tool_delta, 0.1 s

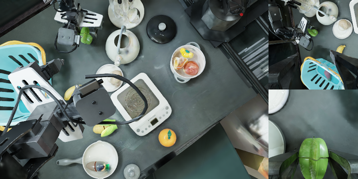R -169 671 290, 3 97 -23, -98 7 20, 43. L -135 390 81, 9 73 68, 35 61 -71, 60. Camera 703, 0 99 14, 100 0 0

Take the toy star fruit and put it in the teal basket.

R520502443497508501457 L500500500500500500501
